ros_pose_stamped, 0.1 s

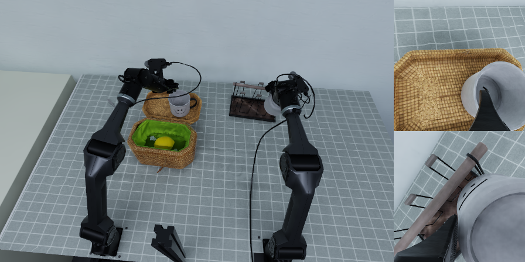R 547 -320 189, 49 -22 -84, -77 -56 -31, 90. L 548 139 222, 54 -31 -78, -19 -95 25, 40. Camera -96 -22 911, 54 4 -84, 8 -100 1
right_pose: {position: {x: 0.5471, y: -0.3202, z: 0.1892}, orientation: {x: -0.836, y: 0.470, z: -0.281, w: 0.024}}
right_gripper: {position: 0.0902}
left_pose: {position: {x: 0.5484, y: 0.1394, z: 0.2220}, orientation: {x: 0.943, y: -0.057, z: 0.294, w: 0.148}}
left_gripper: {position: 0.0396}

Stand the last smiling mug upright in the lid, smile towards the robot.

right_pose: {position: {x: 0.5312, y: -0.3054, z: 0.2394}, orientation: {x: -0.854, y: 0.438, z: -0.277, w: 0.050}}
right_gripper: {position: 0.0497}
left_pose: {position: {x: 0.5155, y: 0.1451, z: 0.2221}, orientation: {x: 0.943, y: 0.045, z: 0.210, w: 0.254}}
left_gripper: {position: 0.0400}
